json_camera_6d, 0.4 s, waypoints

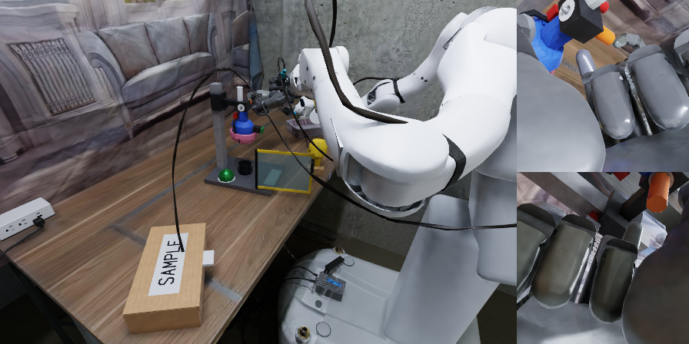R -5 -255 978, -28 48 -83, 96 14 -25, 38, tips -44 -137 236, -43 -187 237, -13 -140 136, 7 -140 130, 21 -146 122. L -1 -207 820, -91 -1 41, 37 -46 81, 42, tips -63 145 220, -62 196 221, -25 149 130, -6 151 126, 10 156 118. Camera 546, 0 -86 -51
{"right": {"position": [-0.005, -0.255, 0.978], "rotation": [0.003, 0.868, 0.496, 0.959, 0.138, -0.248], "gripper": 0.038, "thumb": [-0.044, -0.137, 0.236], "index": [-0.043, -0.187, 0.237], "middle": [-0.013, -0.140, 0.136], "ring": [0.007, -0.140, 0.130], "little": [0.021, -0.146, 0.122]}, "left": {"position": [-0.001, -0.207, 0.820], "rotation": [-0.179, -0.888, -0.424, 0.368, -0.461, 0.808], "gripper": 0.042, "thumb": [-0.063, 0.145, 0.220], "index": [-0.062, 0.196, 0.221], "middle": [-0.025, 0.149, 0.130], "ring": [-0.006, 0.151, 0.126], "little": [0.010, 0.156, 0.118]}}

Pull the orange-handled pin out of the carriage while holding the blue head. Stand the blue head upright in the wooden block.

{"right": {"position": [-0.032, -0.248, 0.946], "rotation": [0.007, 0.859, 0.512, 0.944, 0.163, -0.287], "gripper": 0.040, "thumb": [-0.044, -0.138, 0.236], "index": [-0.042, -0.186, 0.236], "middle": [-0.013, -0.140, 0.136], "ring": [0.007, -0.140, 0.130], "little": [0.021, -0.146, 0.122]}, "left": {"position": [-0.014, -0.195, 0.879], "rotation": [-0.191, -0.883, -0.428, 0.347, -0.469, 0.812], "gripper": 0.045, "thumb": [-0.063, 0.145, 0.220], "index": [-0.062, 0.196, 0.221], "middle": [-0.025, 0.149, 0.130], "ring": [-0.006, 0.151, 0.126], "little": [0.010, 0.156, 0.118]}}
